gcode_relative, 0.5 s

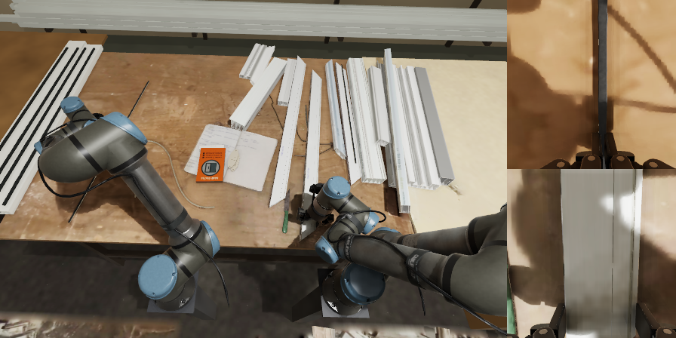R 254 -205 19, 1 9 -100, -14 -99 -9, 62. L 580 730 17, 0 0 -100, -14 -99 0, 6. Camera -153 30 1058, 54 0 -84, 2 -100 1

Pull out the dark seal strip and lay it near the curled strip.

T1 G91 G1 X0.0 Y0.0 Z0.0 A0.0 B0.0 C0.0 S21.0
T2 G91 G1 X-0.2 Y-0.2 Z-4.7 A0.0 B0.0 C0.0 S0.0
